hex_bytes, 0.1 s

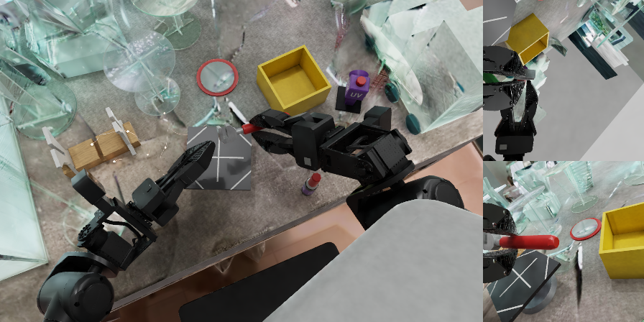R 27 669 279, -68 59 43, 18 70 -69, 18. L -61 655 235, 68 -9 72, 45 -73 -52, 4. Camera 836, 0 95 30, 100 0 0

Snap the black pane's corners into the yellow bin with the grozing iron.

8478087F780283567EFFF7B67F28587A06D7919FFF
